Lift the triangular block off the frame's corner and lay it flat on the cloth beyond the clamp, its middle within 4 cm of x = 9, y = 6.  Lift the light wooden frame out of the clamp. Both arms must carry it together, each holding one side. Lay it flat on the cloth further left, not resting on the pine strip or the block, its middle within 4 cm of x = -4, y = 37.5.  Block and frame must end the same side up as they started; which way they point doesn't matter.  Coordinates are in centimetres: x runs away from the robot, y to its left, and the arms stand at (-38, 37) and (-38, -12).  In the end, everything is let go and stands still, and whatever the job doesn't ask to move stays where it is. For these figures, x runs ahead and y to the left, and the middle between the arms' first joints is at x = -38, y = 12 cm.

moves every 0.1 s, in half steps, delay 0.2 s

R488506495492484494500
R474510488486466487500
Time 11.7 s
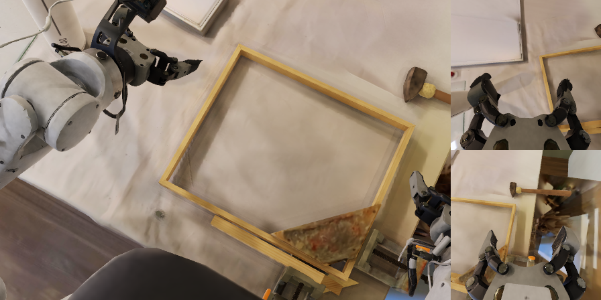C576 R589679283527559576594500467120e586681169 L481674342547559565580502440120e393684274

R468512482480454481493e533448470
R464514481477448477493e542434472
R465516478477446475492
R465516478477444477500
R463516479475444478494e529450509
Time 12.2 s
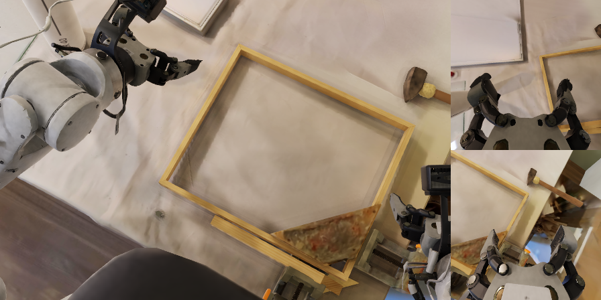C576 R580682279508568573599484505114e592673166 L481674342547559565580502440120e393684274

R464516481475444478500e529452521
R466514480477446475494
R464514483477446477500
R458512484477442477494e515480554
R458512484477444477500e522454552
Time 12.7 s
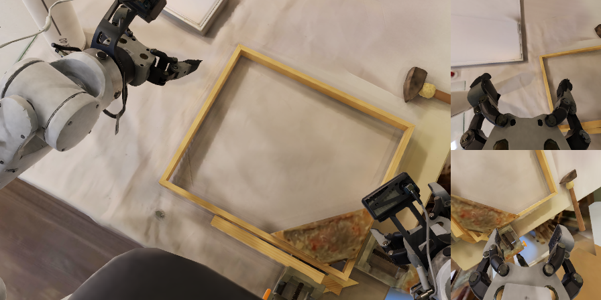C576 R570687273489584554577472558105e598663170 L481674342547559565580502440120e393684274

R460512484477444477494
R462512483477444477500
R464512483477442475494
R464512483476442473495
R466512482477444475493
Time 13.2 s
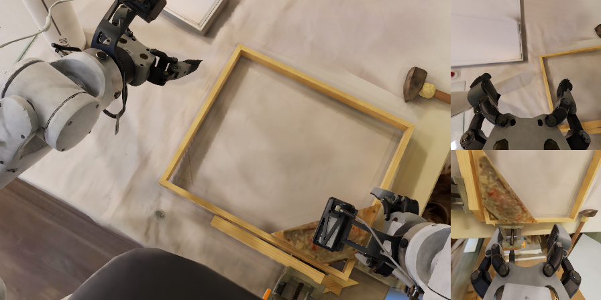C576 R558692268485595527531479593097e602652184 L481674342547559565580502440120e393684274

R466512482477442475500
R469510486482450478495
R474508488484458479500
R486504494491478488500e485458537
R498500501497494497500
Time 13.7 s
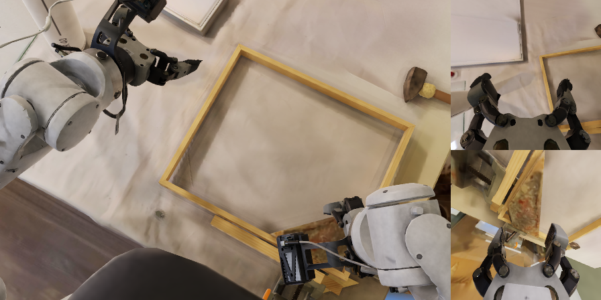C576 R549695263497600503480497598088e602633200 L481674342547559565580502440120e393684274

R503500503
hold
hold
hold
hold
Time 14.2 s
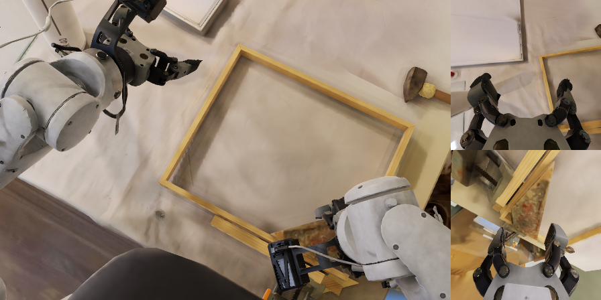C576 R548696262500600500474500597087e600629205 L481674342547559565580502440120e393684274

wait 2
R502516501
R505532503500502500500
R501538498
R499534498e499496502
R498530499e499486502
R503528497
R501520498
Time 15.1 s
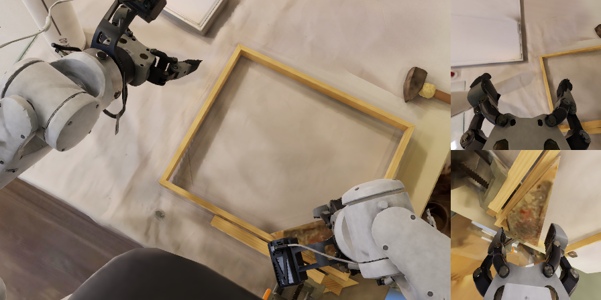C576 R548703263500600500475500597087e600632205 L481674342547559565580502440120e393684274

R499512496
R499504498500500500460e497476503
R499504498500500500460e497476503
R501500498499500498460
R499500498499500498460
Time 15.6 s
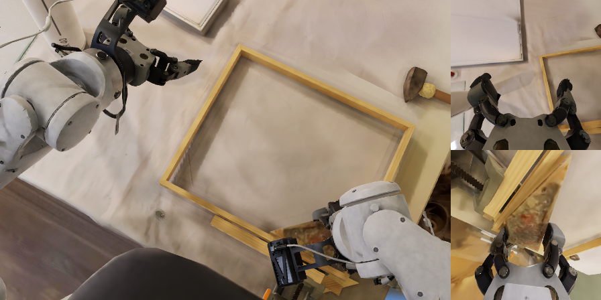C576 R549706263500600500475500597078e600630205 L481674342547559565580502440120e393684274

R499500498500500500460
hold
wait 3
R497490497
R496480495
R499464498
